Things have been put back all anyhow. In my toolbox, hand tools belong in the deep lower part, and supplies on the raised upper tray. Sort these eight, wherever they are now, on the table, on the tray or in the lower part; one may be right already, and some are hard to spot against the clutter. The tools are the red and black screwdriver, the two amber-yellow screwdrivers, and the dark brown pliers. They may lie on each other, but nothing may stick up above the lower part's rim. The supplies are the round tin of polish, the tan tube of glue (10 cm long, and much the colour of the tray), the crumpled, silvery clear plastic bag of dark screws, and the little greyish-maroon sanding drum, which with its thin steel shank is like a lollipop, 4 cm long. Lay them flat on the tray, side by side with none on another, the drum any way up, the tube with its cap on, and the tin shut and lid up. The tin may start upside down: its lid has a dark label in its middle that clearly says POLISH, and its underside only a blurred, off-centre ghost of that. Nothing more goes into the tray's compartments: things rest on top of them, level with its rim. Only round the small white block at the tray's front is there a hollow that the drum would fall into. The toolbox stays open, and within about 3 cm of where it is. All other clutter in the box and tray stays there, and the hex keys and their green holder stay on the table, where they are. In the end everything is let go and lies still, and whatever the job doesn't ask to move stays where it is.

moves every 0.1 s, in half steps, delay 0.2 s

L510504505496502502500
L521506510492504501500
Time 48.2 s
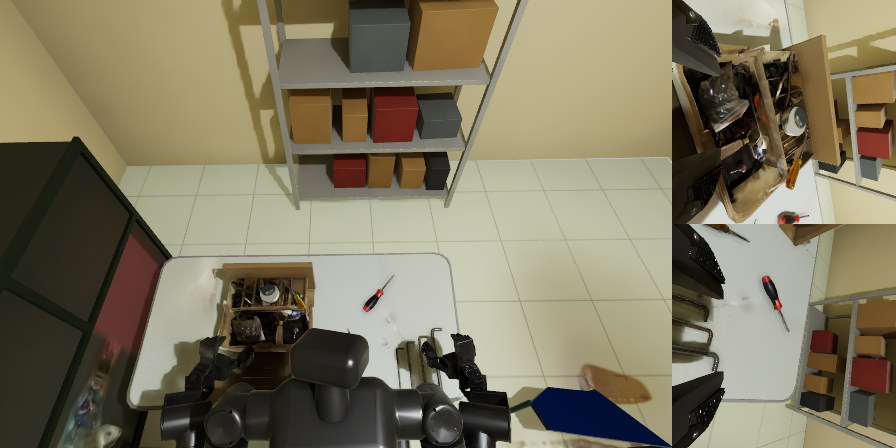C556 R577798345480558579597499525082e569759214 L413799345525559577595499470082e417762217

L523502512494504502500
L523502514494504502491e448496520
L525506514492506501491e440498528
L525508512492506503493
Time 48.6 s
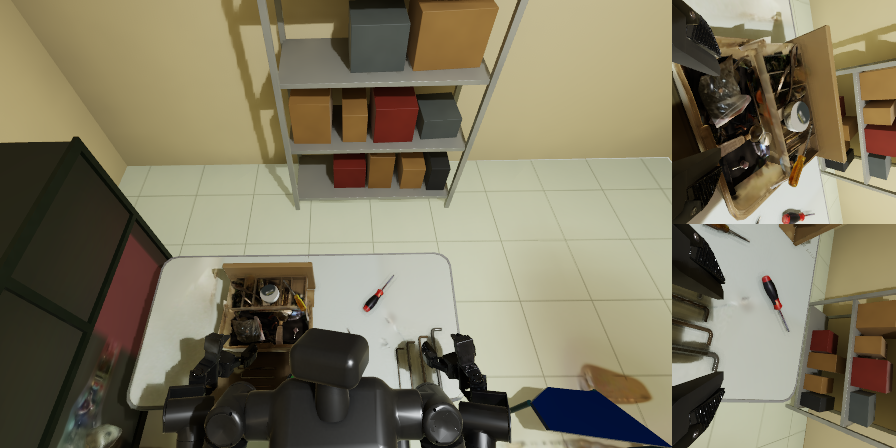C556 R577798345480558579597499525082e569759214 L417801347525563573595498469081e411764221

L525506514492504503500
L521500510496504500500
L517498513496504500494e467510534
L521506512492504501494e460514547
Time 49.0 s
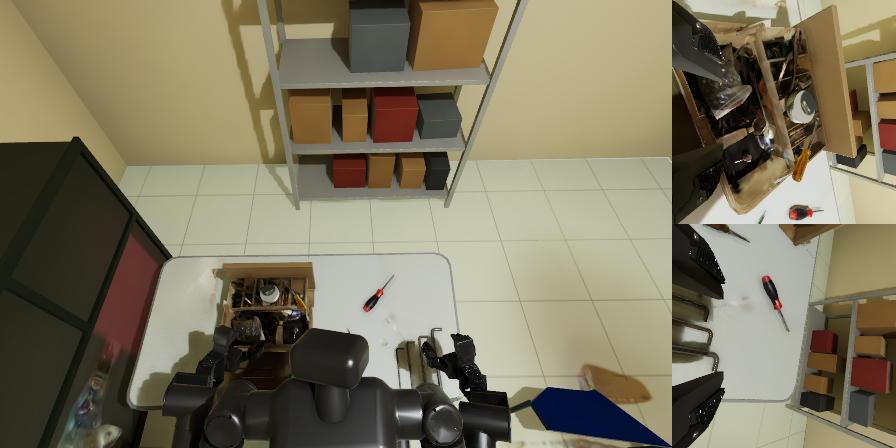C556 R577798345480558579597499525082e569759214 L421802349527568569594497466074e403767229

L523504516492506503495
L527504516492506501500
L521502516496504502500
L521502516496504502493e478516553
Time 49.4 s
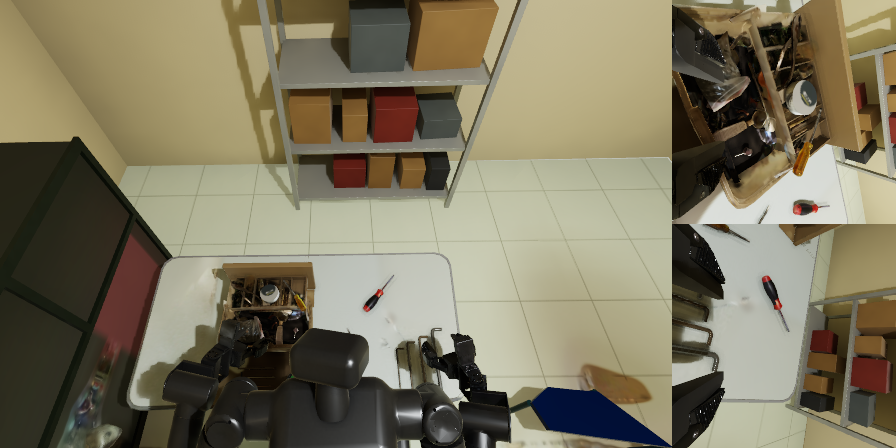C556 R577798345480558579597499525082e569759214 L426804350528573563593496464068e397771239

L523506514492504501493e481522567
L525504514492506501494
L527502518492506501500
L519504513494504502500e456482547
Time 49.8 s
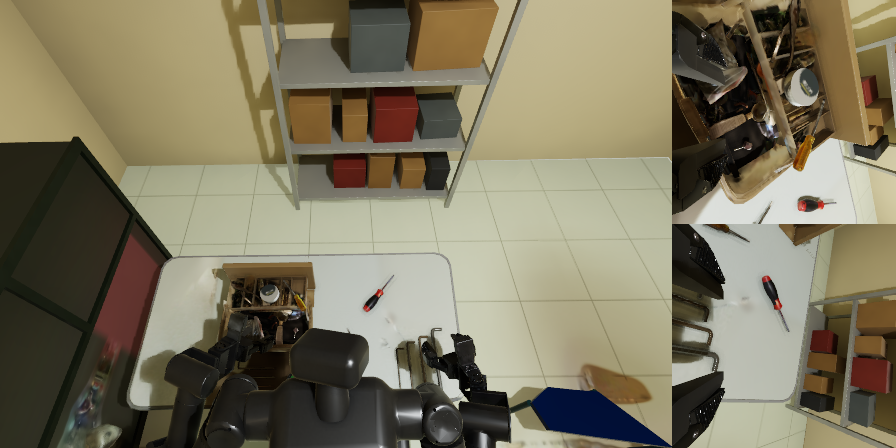C556 R577798345480558579597499525082e569759214 L430805353528576559592495461062e393775251

L519506511492506501494e465484545
L523508510490506501494
L527508512490506501495
L527508514492504501500e445450544
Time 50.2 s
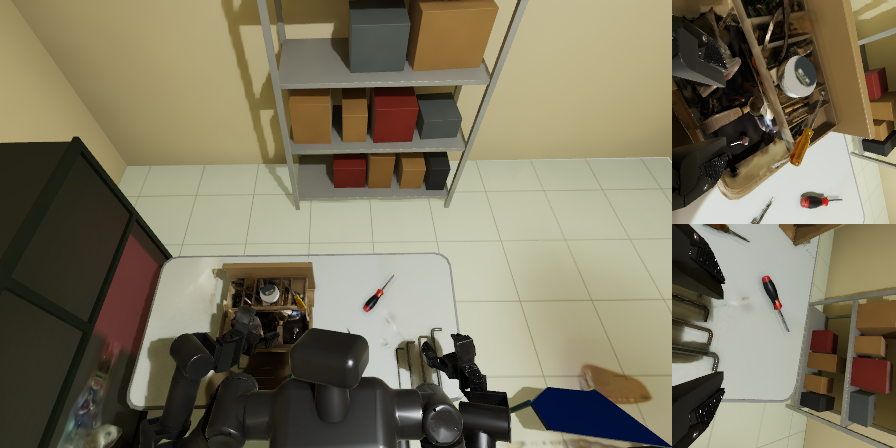C556 R577798345480558579597499525082e569759214 L435806355529580553591494459058e385772261

L521508510494504502500e444442530
L518510505492506503493
L524512506490506501493
L523508512490504501495e466452556
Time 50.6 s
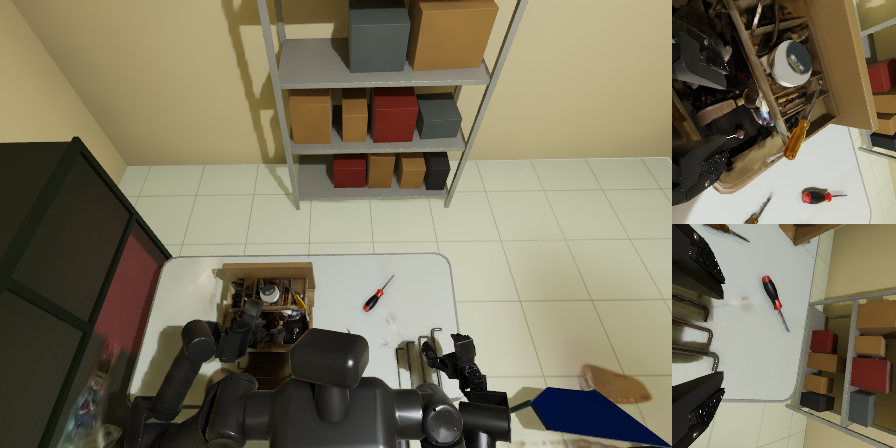C556 R577798345480558579597499525082e569759214 L439808357530583548590493457055e377764271

L521508512492504501500e470452554
L515508509492504503500
L512506505
L512502507496502502494
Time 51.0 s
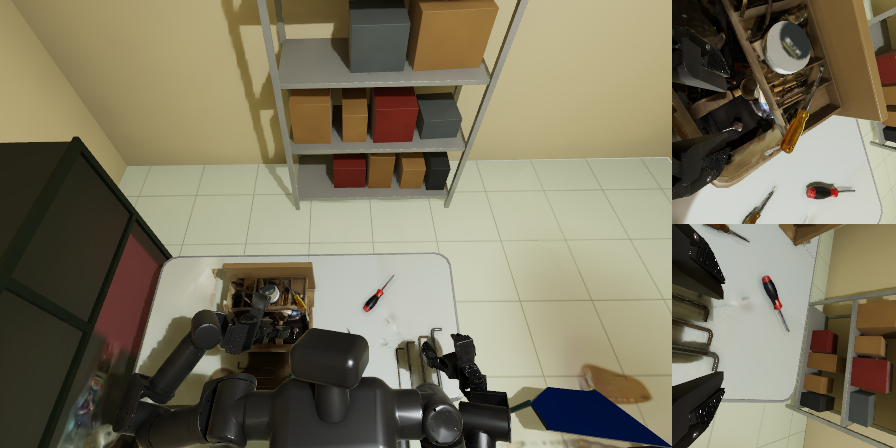C556 R577798345480558579597499525082e569759214 L444809359530586541589491455050e372758280

L512504507496502502494
L513504509496502502495
L513504509496502502500
L514504507496502500500
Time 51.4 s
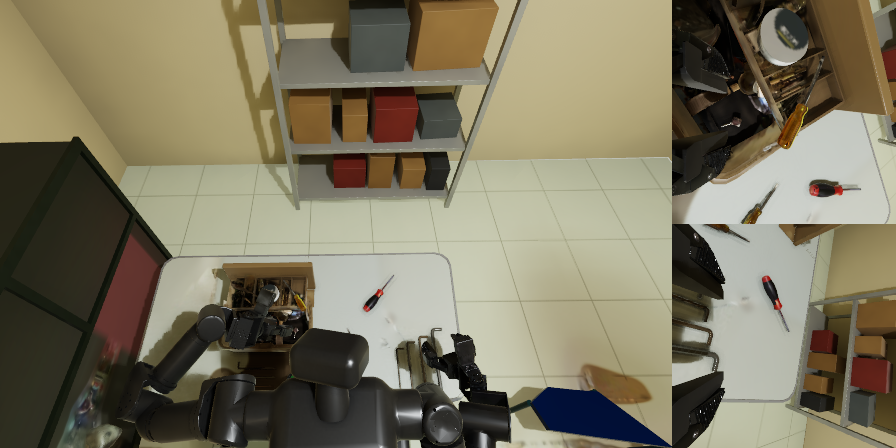C556 R577798345480558579597499525082e569759214 L446810361530587539588490454045e372757286

L512502507496502500500e500494524
L510502505e500492522
L506502506498502502500
L506504504496502502500
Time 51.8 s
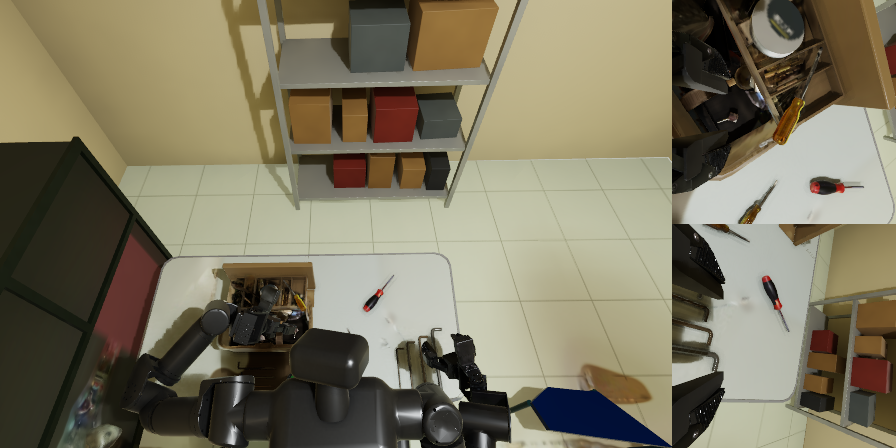C556 R577798345480558579597499525082e569759214 L449811362530588536587489453045e373757291

L508502505
L510502505498502500500
L510504505496502502500
L508504505
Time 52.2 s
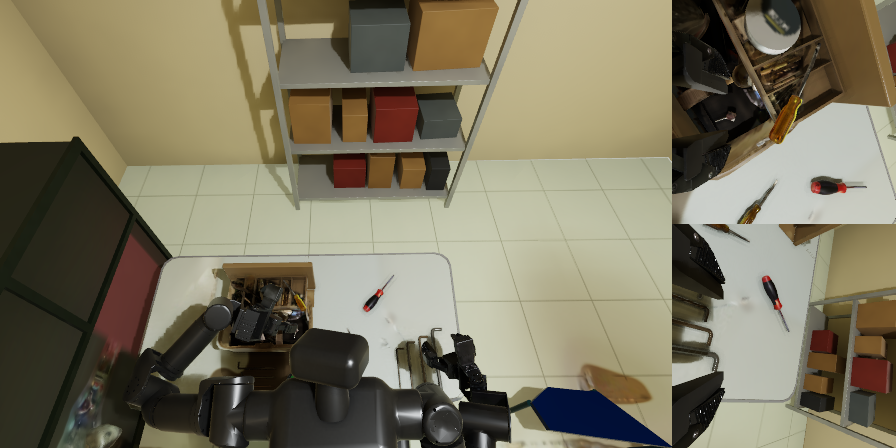C556 R577798345480558579597499525082e569759214 L450811362530589534587488452045e374757294

L510502505496502500500e503494518
L508502505e501492518
L508502507498502502500
L506502504
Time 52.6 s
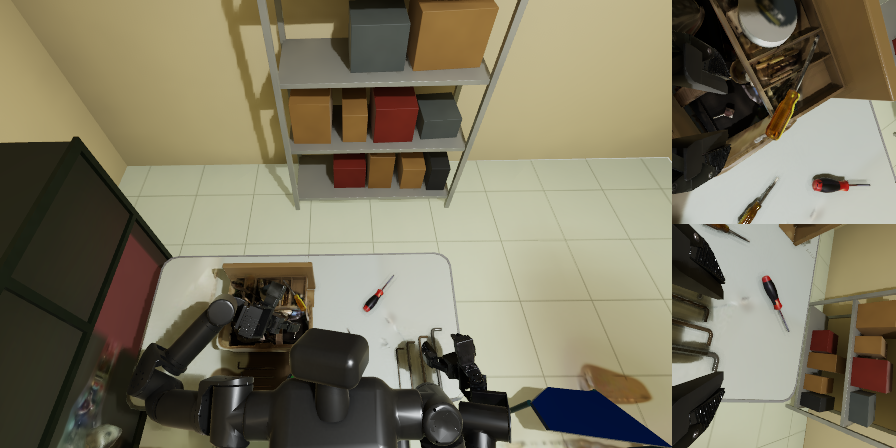C556 R577798345480558579597499525082e569759214 L452812363530590531587488451045e375757297

L504500502
hold
hold
hold
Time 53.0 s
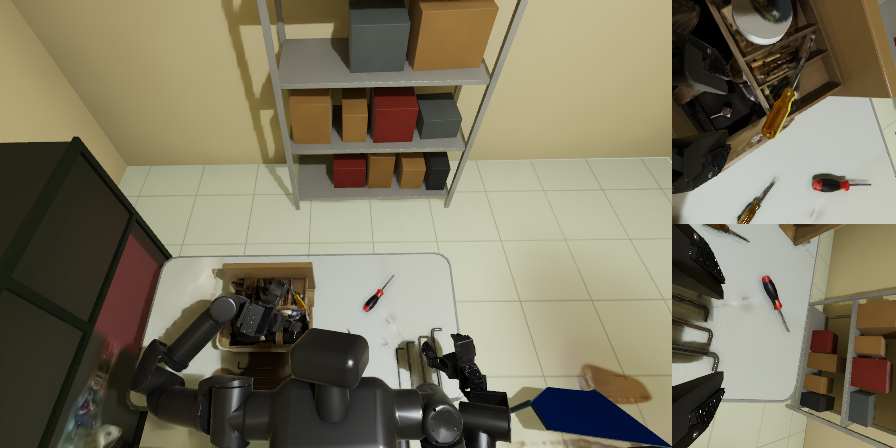C556 R577798345480558579597499525082e569759214 L453812364530591530586488451045e376758299

L502514498
L504524498
L504524496
L502524498
L502526498
L502526496
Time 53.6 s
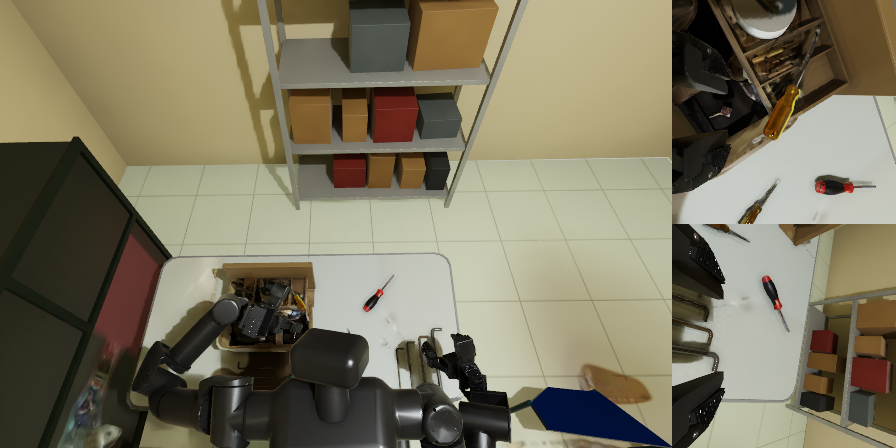C556 R577798345480558579597499525082e569759214 L453816364530591530586488451045e377759298

L504524496e498500496
L502520498e496496498
L500518498
L502516500
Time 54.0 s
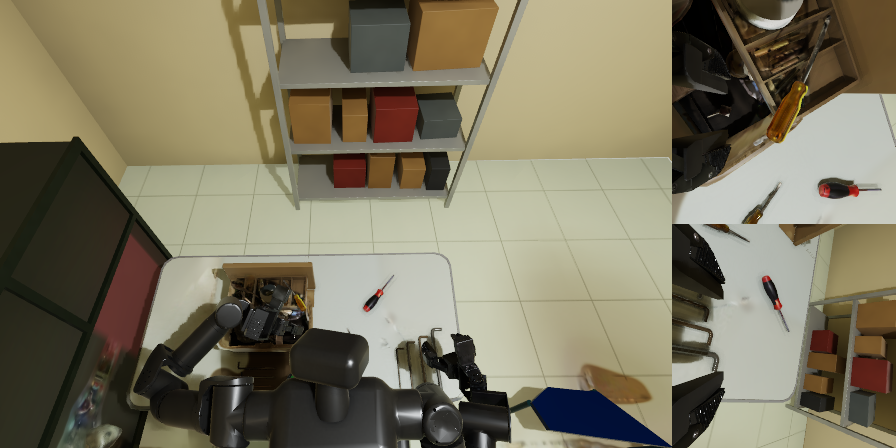C556 R577798345480558579597499525082e569759214 L454821363530591530586488451045e378761297

L504518498
L502516498
L502514496
L502514498
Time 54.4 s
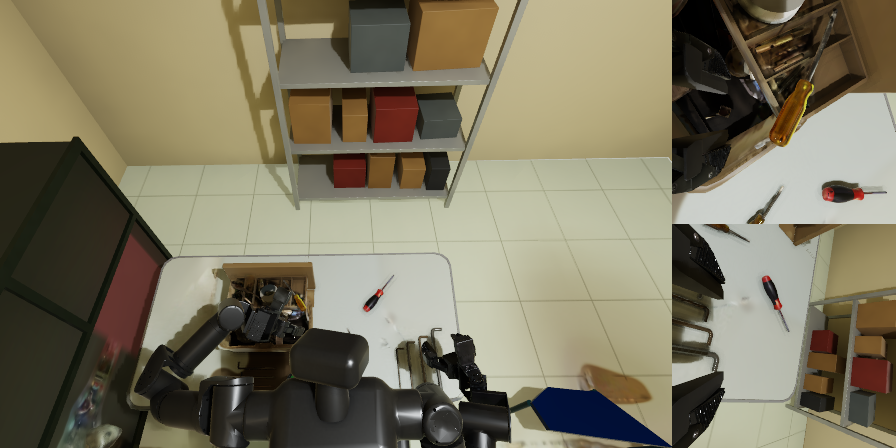C556 R577798345480558579597499525082e569759214 L454824363530591530586488451045e378762296

L504512498
L502512498
L502512498
L502512498
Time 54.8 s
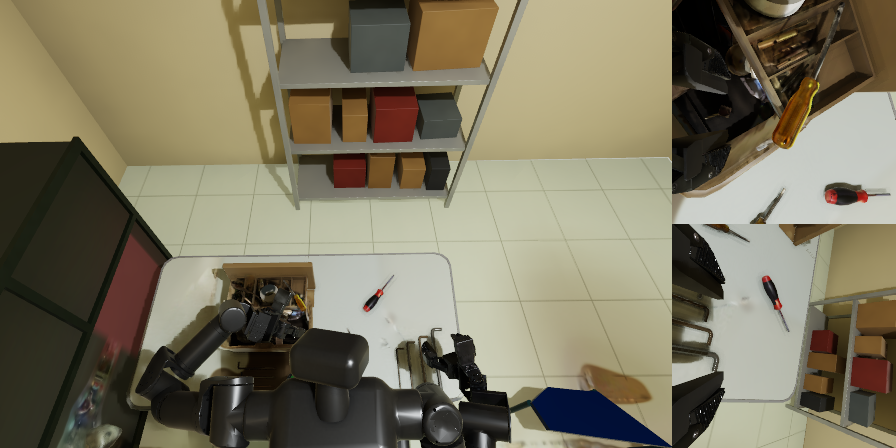C556 R577798345480558579597499525082e569759214 L454827363530591530586488451045e378763296

L502510498
L502510498
L502512498
L502512498
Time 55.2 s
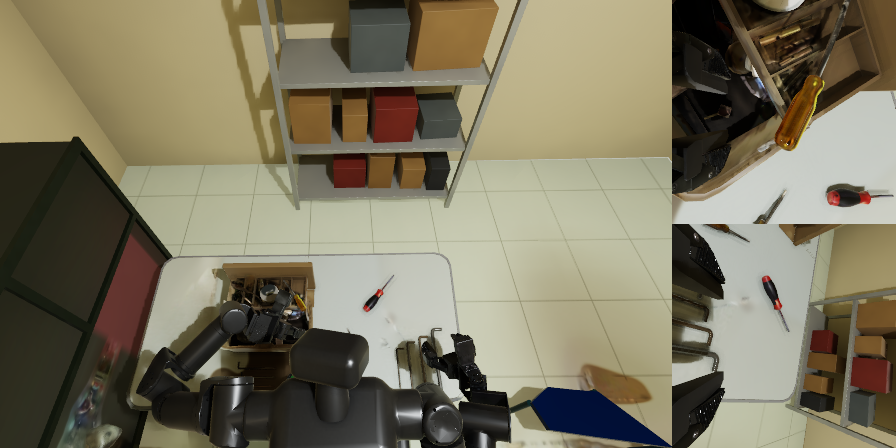C556 R577798345480558579597499525082e569759214 L454828363529591530586488451045e379763295

L502510498
L502510498
L502510498
L502506498
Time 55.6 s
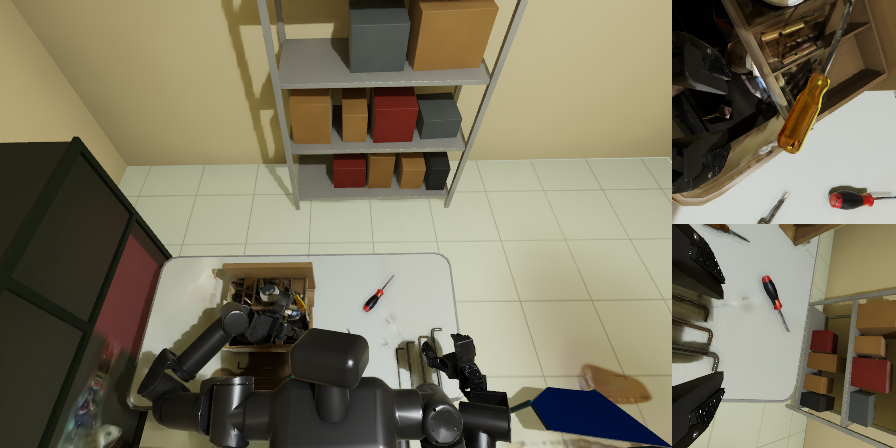C556 R577798345480558579597499525082e569759214 L455830363530591530586488451045e379764295

hold
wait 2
L502504500
L502508500
L502510498
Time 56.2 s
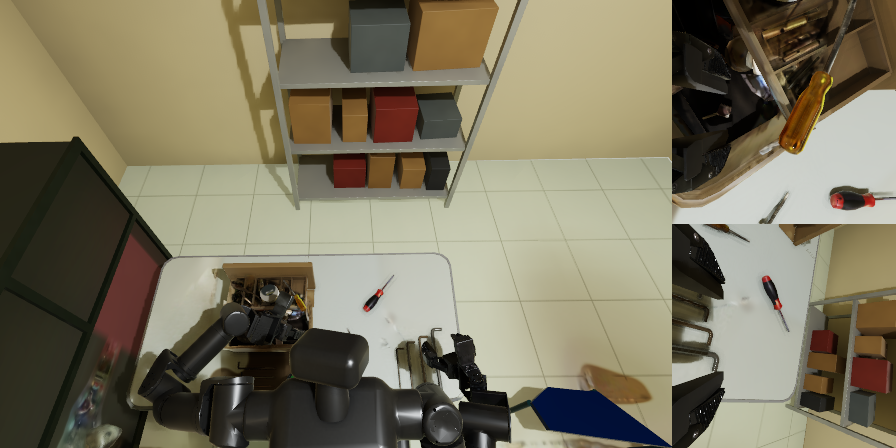C556 R577798345480558579597499525082e569759214 L455831363530591530586488451045e379764294

L500510498
L500510498
L500510500
L502508500
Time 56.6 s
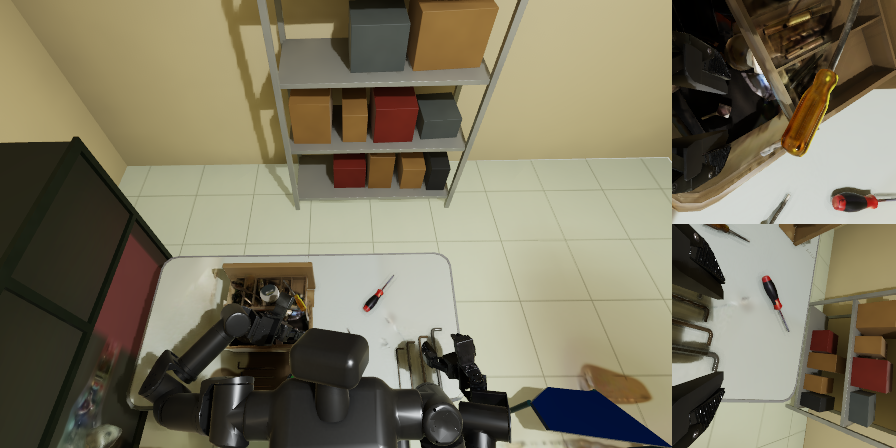C556 R577798345480558579597499525082e569759214 L455833363530591530586488451045e380765294

L502508500
L502510500
L500510498
L500508498
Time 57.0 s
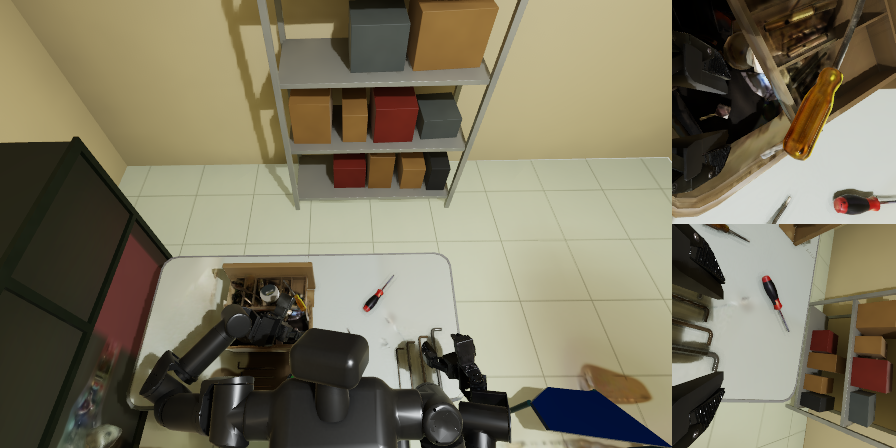C556 R577798345480558579597499525082e569759214 L455835363530591530586488451045e380765294

L500500500
L500500500
hold
hold
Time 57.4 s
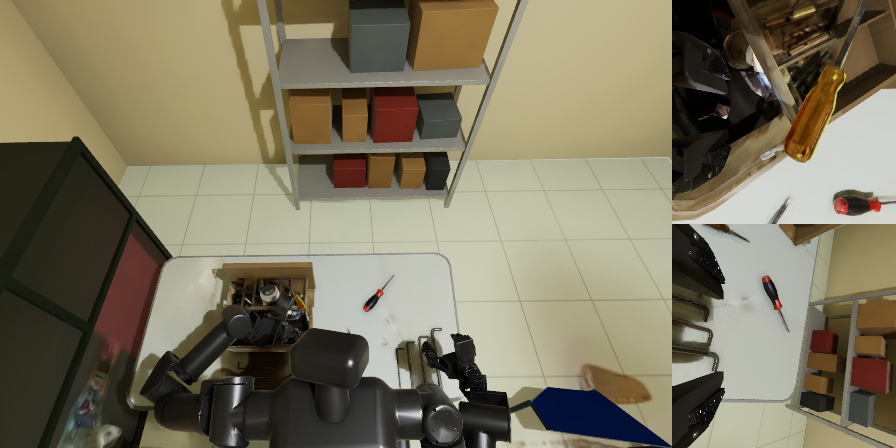C556 R577798345480558579597499525082e569759214 L455835363530591530586488451045e380766294

hold
L498498498
L498496496
L498496498500500500460
L498496500500500500460
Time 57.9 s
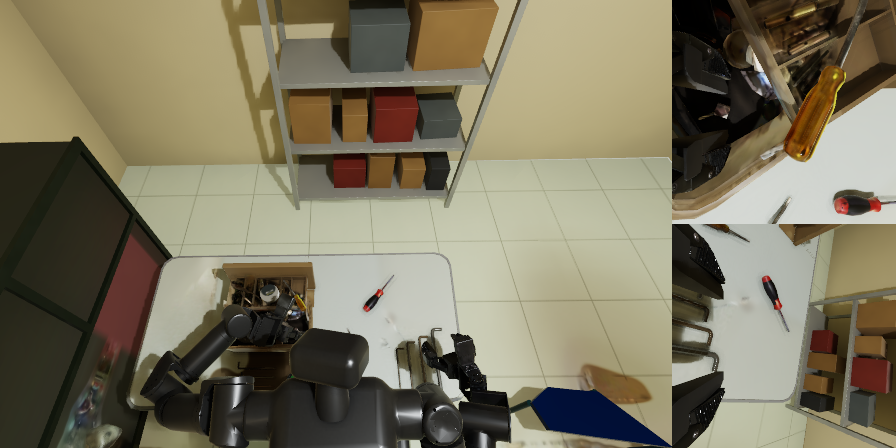C556 R577798345480558579597499525082e569759214 L455835362530591530586488451045e380766294

L498498500500500500464
L498500498500500500482
L498500500500500500486
L498500500500500500486
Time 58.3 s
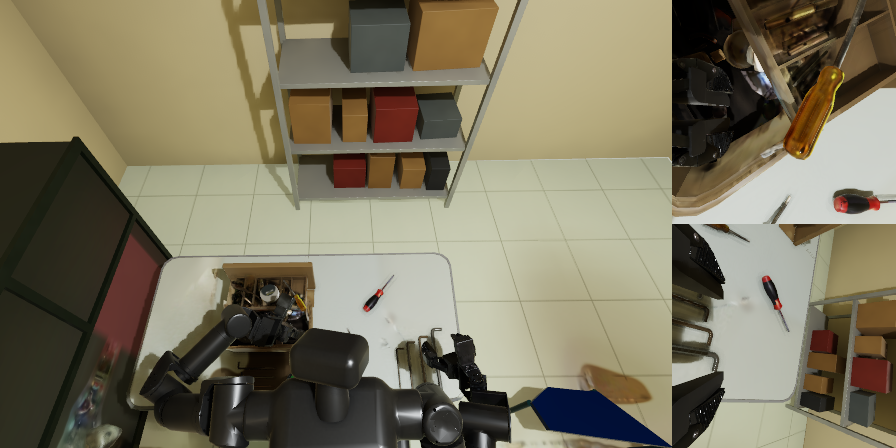C556 R577798345480558579597499525082e569759214 L455835362530591530586488451014e380765294

L498500500500500500486
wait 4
L498480502
L496460502
L495430510
L491414511
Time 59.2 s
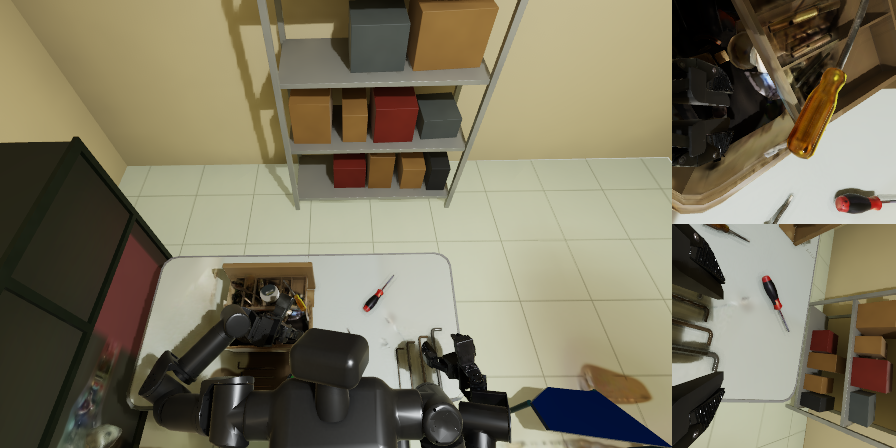C556 R577798345480558579597499525082e569759214 L455831362530591529586487451014e379763295

L491404517
L493400519502498500490
L497402534502496500490
L503410546502494500490
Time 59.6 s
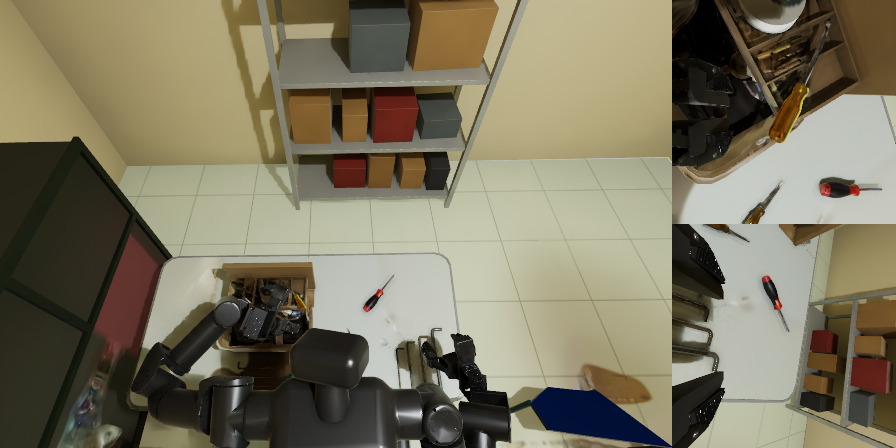C556 R577798345480558579597499525082e569759214 L453814363529591529587488452014e376758300

L505442544
L509468535
L508484527500498498490
L506482527
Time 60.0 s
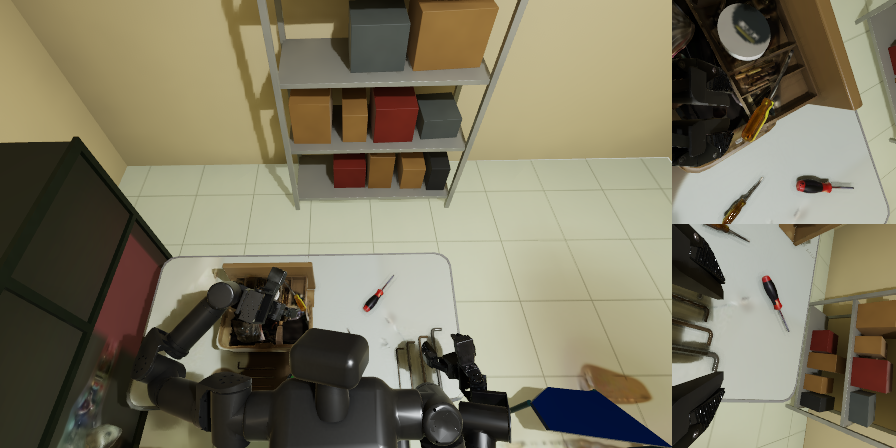C556 R577798345480558579597499525082e569759214 L453802371528591531588488454014e377753307

L506482527500498500490
L506484525
L508488525502498498490
L508492527
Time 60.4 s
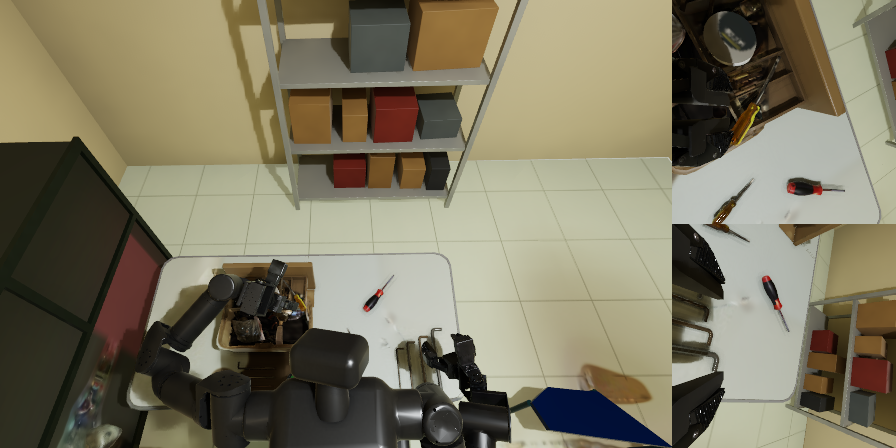C556 R577798345480558579597499525082e569759214 L453799376528591531589488456014e379752312

L510494529500498500490e508488523
L510492531500498500490e508484525
L506492529
L508494527500496500490
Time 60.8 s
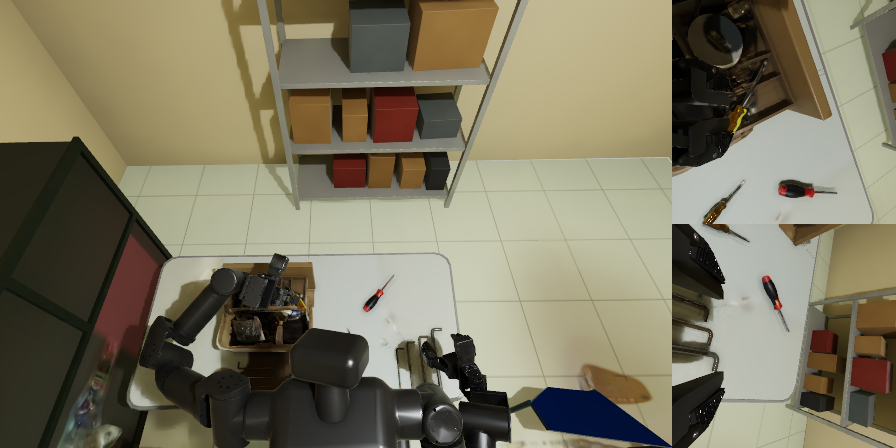C556 R577798345480558579597499525082e569759214 L454798381527591532590488457014e381751316

L508498529
L510498531500498498490
L508496531
L508496521500498500490
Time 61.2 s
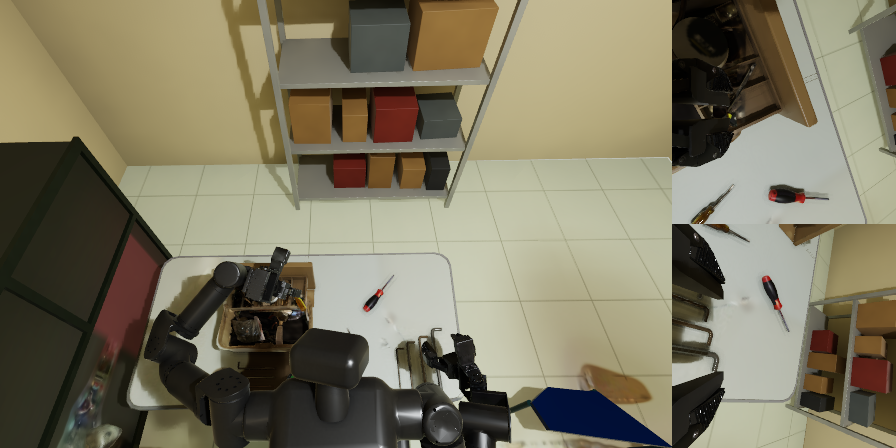C556 R577798345480558579597499525082e569759214 L455798387526591533591488459014e384750319

L508496523
L508498527500496498490
L508498531e511488519
L510498529e511486519
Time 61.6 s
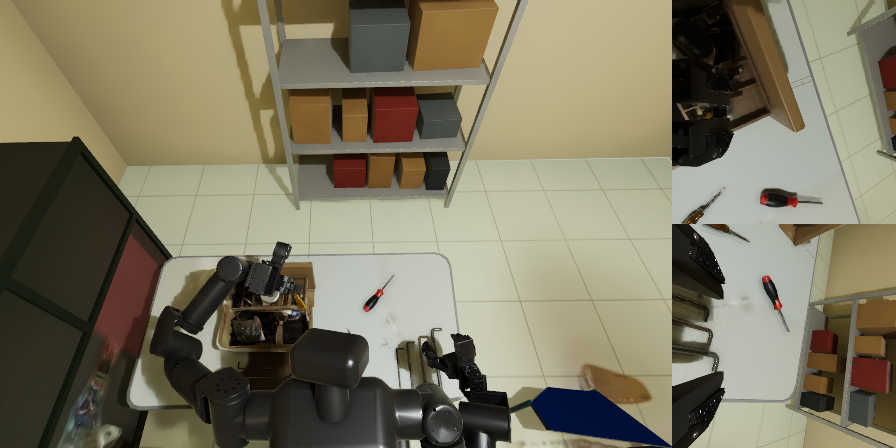C556 R577798345480558579597499525082e569759214 L456798392526591533591488461014e386750323

L506496523502498500490
L509502519
L509510519500496500490
L509510519
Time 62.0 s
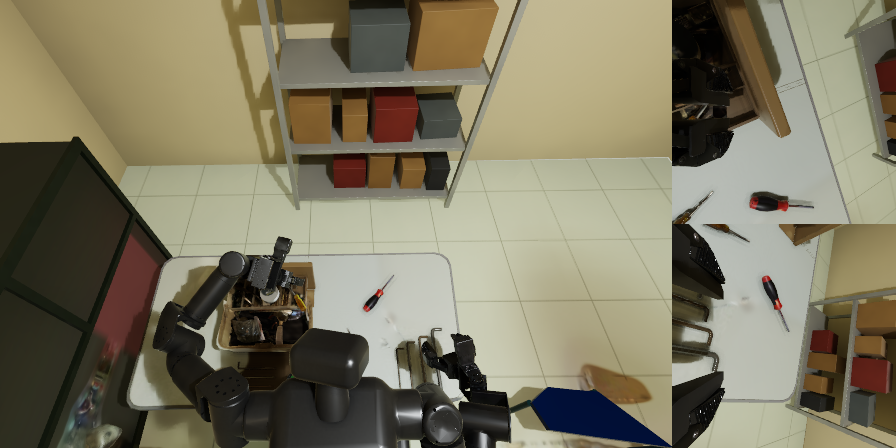C556 R577798345480558579597499525082e569759214 L457798397526590534592488463014e388749325

L509508517
L505504512
L506508504
L506510504500498500490
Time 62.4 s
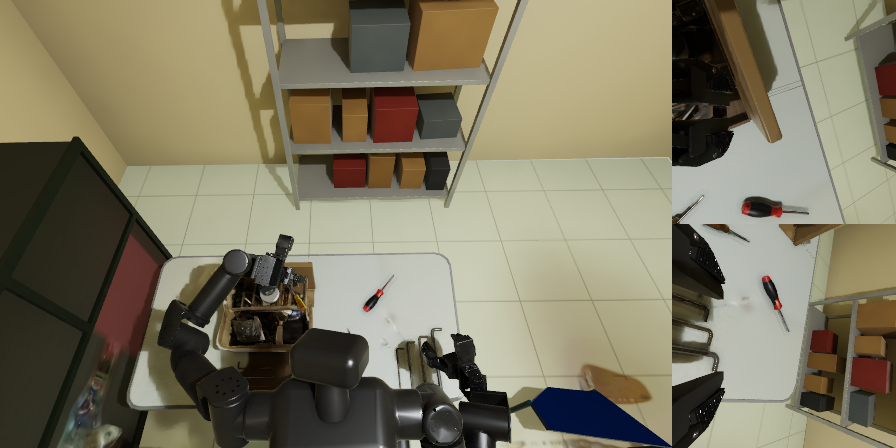C556 R577798345480558579597499525082e569759214 L458800400525591534593488464014e390750327

L508512503
L506512502
L506512500e498496500
L506510502e498496500
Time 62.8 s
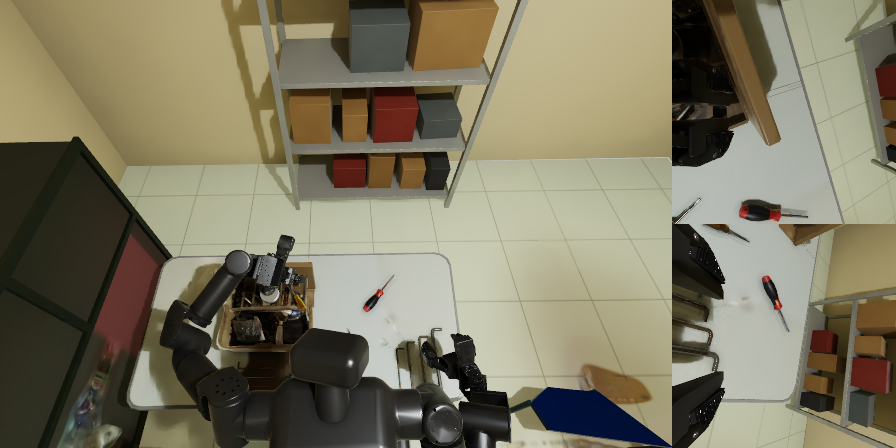C556 R577798345480558579597499525082e569759214 L458803401524591534593489465014e391751327

L502508504
L504506502
L506506500
L506508500
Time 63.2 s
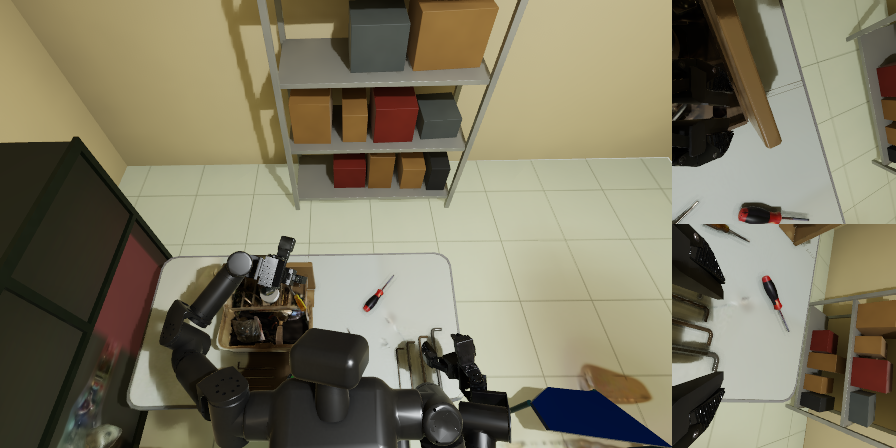C556 R577798345480558579597499525082e569759214 L458805401524591534593488465014e391751327

L506508500
L506508500
L506508500
L506508498500498498490
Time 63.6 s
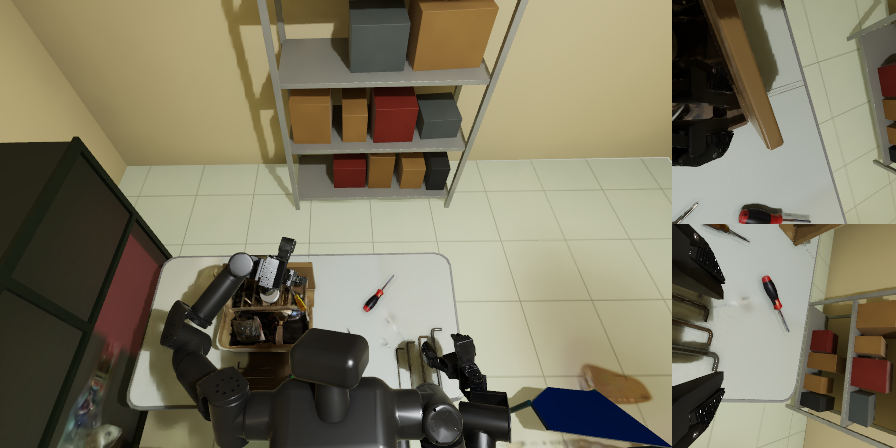C556 R577798345480558579597499525082e569759214 L458806401524591534593489465014e391752327

L506508498
L504506500
L504500502500500500514
L504498502500500500514
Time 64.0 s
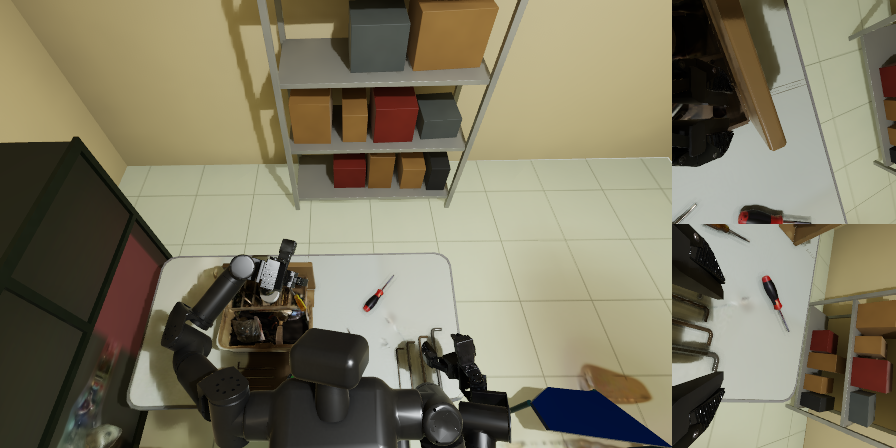C556 R577798345480558579597499525082e569759214 L459809401524591534593488466014e391753326

L504498502500500500512
L504498500500500498506
L504496500
L502496500
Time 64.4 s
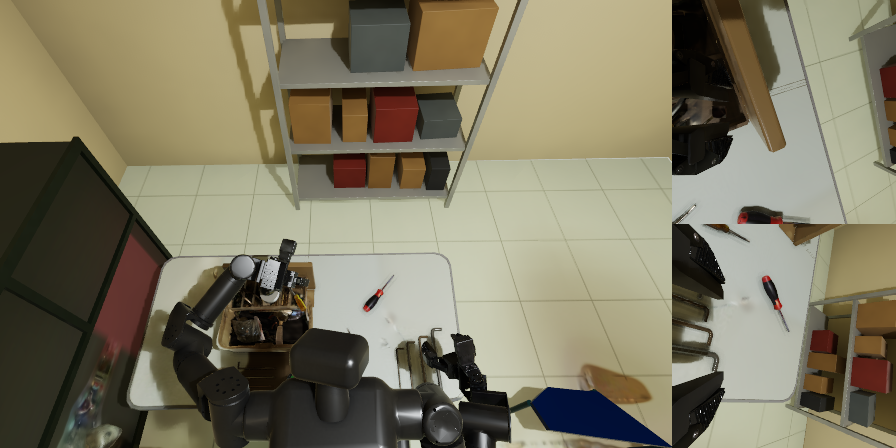C556 R577798345480558579597499525082e569759214 L459809401524591534593488466026e391753326

hold
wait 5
L498480500
L494462502502502500500
L482452499506504502506
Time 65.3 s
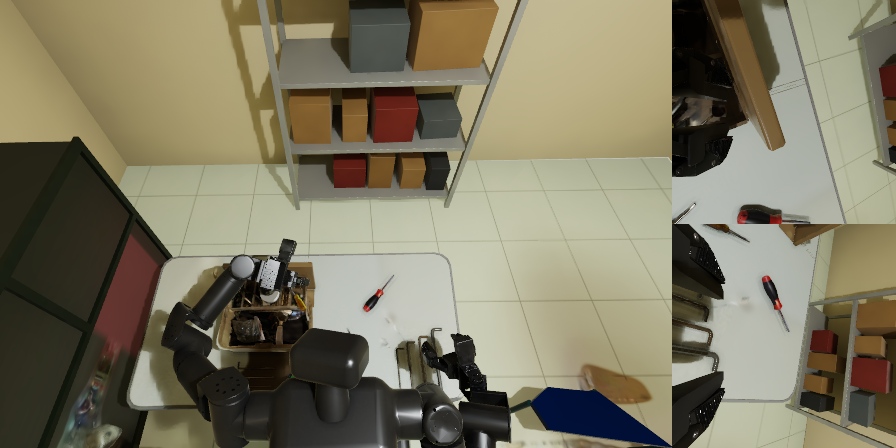C556 R577798345480558579597499525082e569759214 L459807401525591534593487466027e390752326

L472454494508504503506
L469470490508504503515
L471486488506504502512
L473496486504506502508
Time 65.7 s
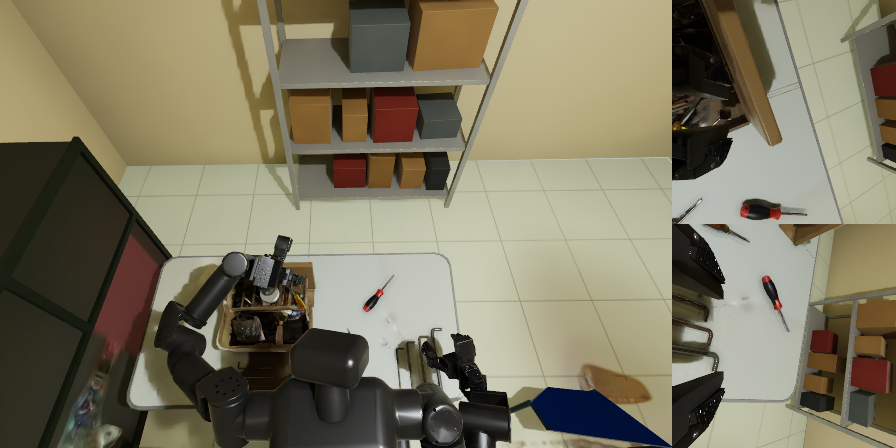C556 R577798345480558579597499525082e569759214 L455798400525589538592490463034e387749324

L475496488504504502500
L473498488506504502513
L475502484506504500512
L471504484504504502510
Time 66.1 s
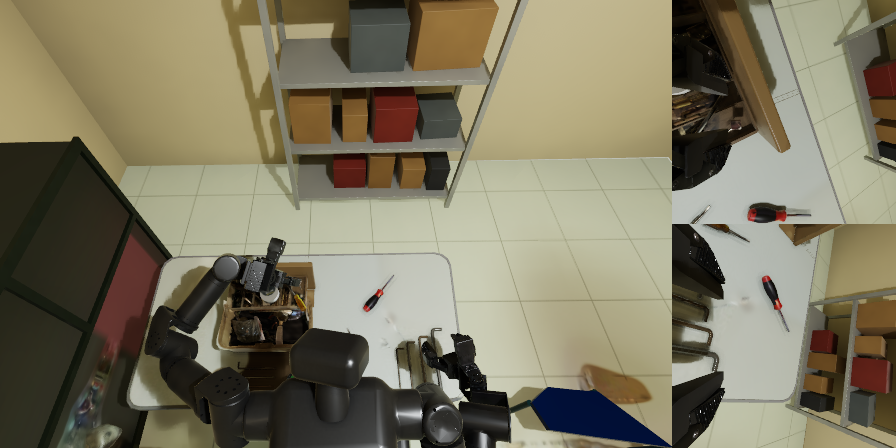C556 R577798345480558579597499525082e569759214 L450797397526588540591492460044e382747320

L471506486504504502500e472484472
L479504490e478484478
L477504488504502502512
L479504486506504500512
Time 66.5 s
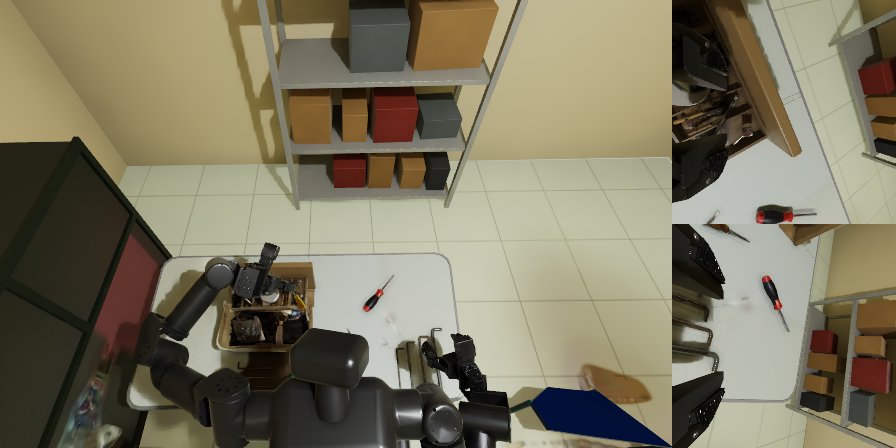C556 R577798345480558579597499525082e569759214 L445797395526587542590494457054e378746314

L473504488506502502509
L477504488
L481504489502502502500
L481504491504504502511
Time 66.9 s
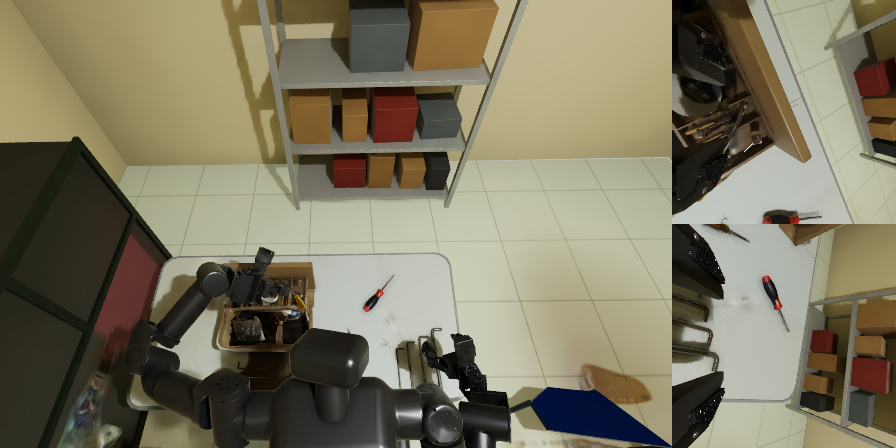C556 R577798345480558579597499525082e569759214 L441798392526586544589496455065e374744309

L483502491504502500511
L483502491502502500509
L484504493502502502505
L486502493
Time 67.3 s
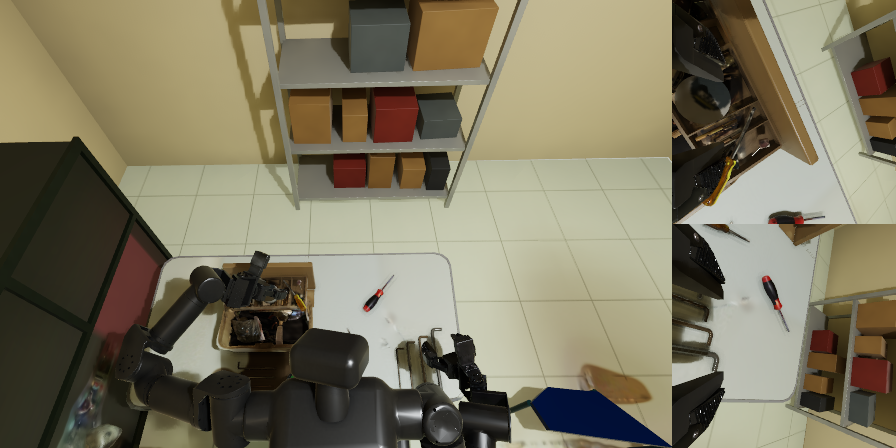C556 R577798345480558579597499525082e569759214 L438798390527585546588497453075e371742305

L488502493502502500500
L488502495
L488504495
L490502495502500500500
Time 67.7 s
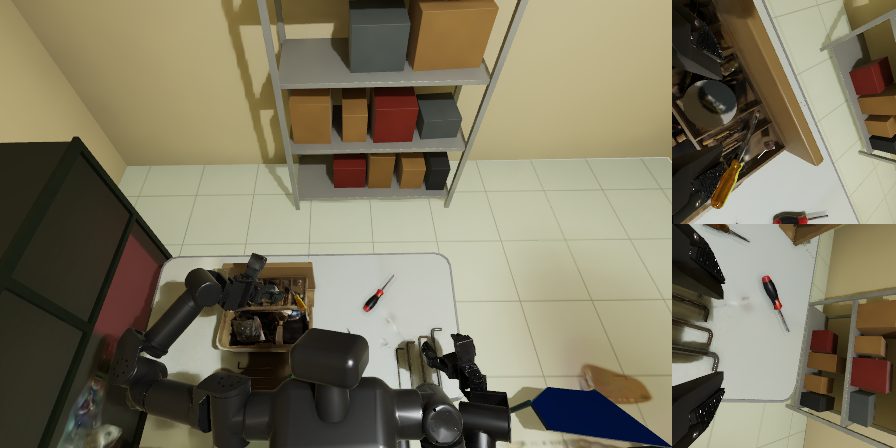C556 R577798345480558579597499525082e569759214 L435798389527584547588498452076e369740302

L490502495502502502506
L490502493502502502506
L490502493502502500505
L488504495
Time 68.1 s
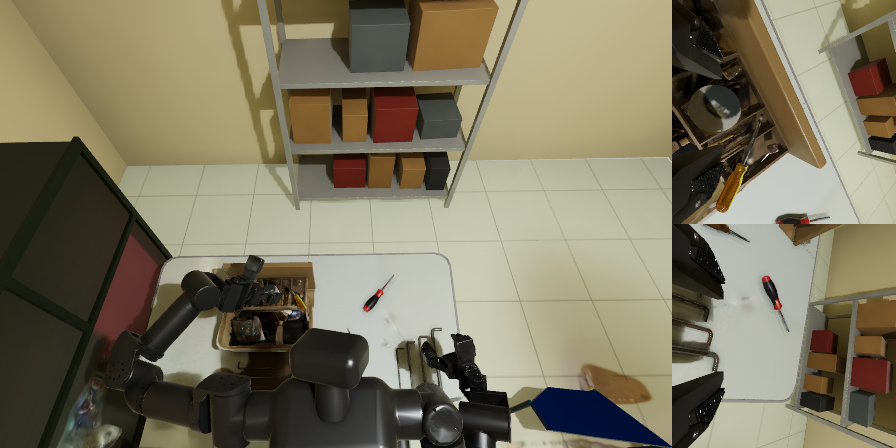C556 R577798345480558579597499525082e569759214 L434798388528584547587499451079e368738300

L488504495
L490502495502500502500
L490502495
L494502496
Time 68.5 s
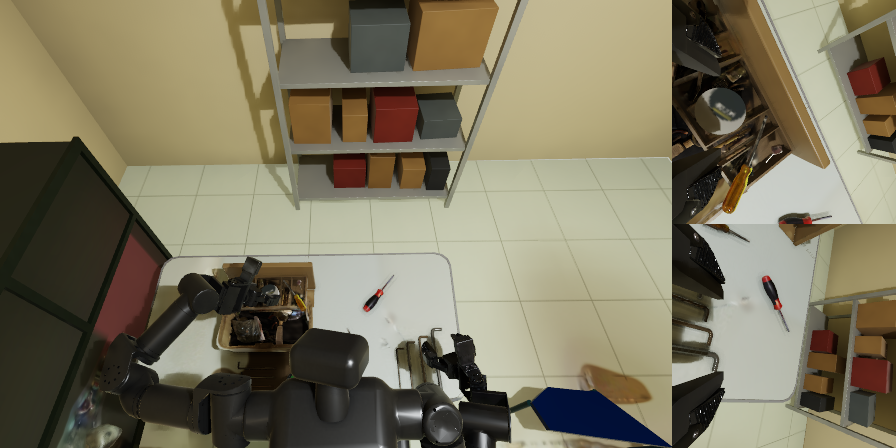C556 R577798345480558579597499525082e569759214 L432798388528583548587500451082e367737298

L496502498
hold
hold
hold
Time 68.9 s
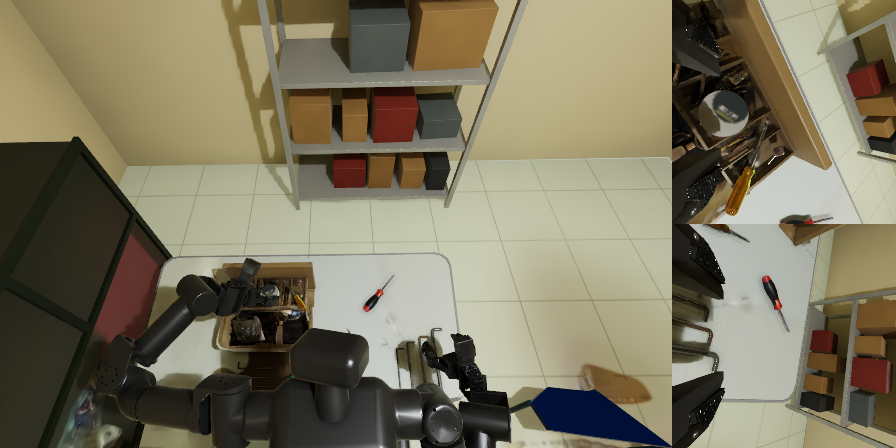C556 R577798345480558579597499525082e569759214 L431798387527583549587500451082e366736297

L502512502
L504522504
L508528503
L504520500
L504518500
L504518502
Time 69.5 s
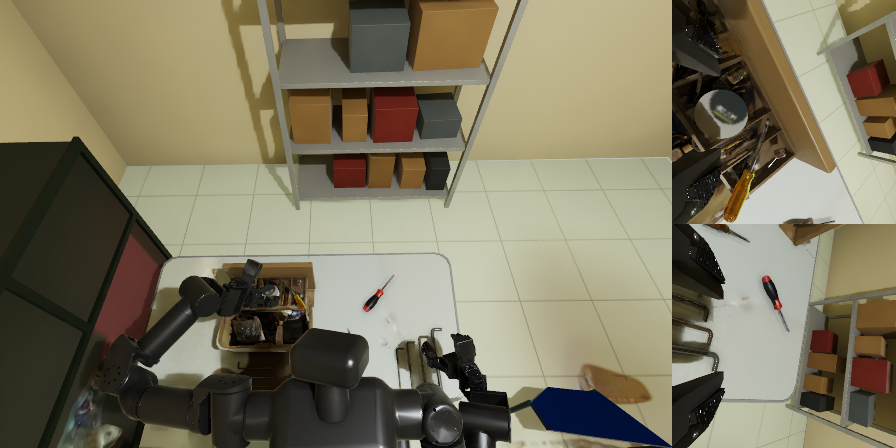C556 R577798345480558579597499525082e569759214 L432802388527583549587500451082e367738297

L504522500
L504520502
L504518502
L504516500
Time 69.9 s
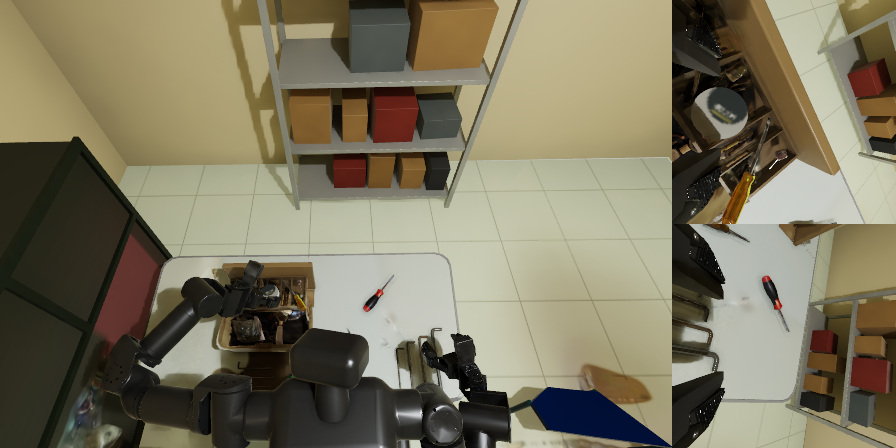C556 R577798345480558579597499525082e569759214 L432805389527583549587501451082e367739297

L502514500
L502514500
L502512500
L502512500
